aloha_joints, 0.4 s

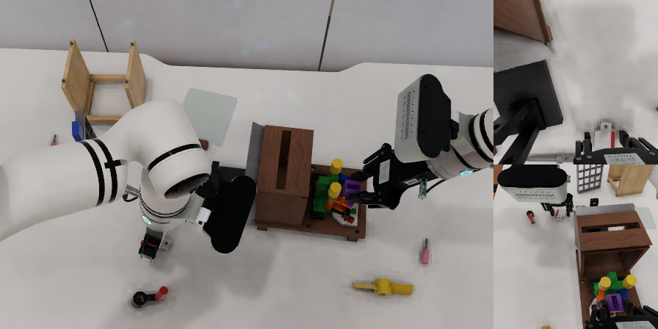R joints 62 81 -155 -50 -49 -49 104, 411 -99 100, 9 51 -86, 99 -14 3, 28. L joints -61 -98 151 62 -62 -70 48, 354 196 21, 9 20 -97, -96 29 -3, 46. Camera 94 51 776, 46 2 -89, 4 -100 0
[-1.072, -1.704, 2.637, 1.082, -1.079, -1.224, 0.832, 0.74, 1.081, 1.420, -2.706, -0.870, -0.862, -0.859, 1.811, 0.45]

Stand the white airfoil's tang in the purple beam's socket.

[-1.064, -1.715, 2.643, 1.064, -1.072, -1.210, 0.837, 0.73, 1.081, 1.420, -2.706, -0.870, -0.862, -0.859, 1.811, 0.45]
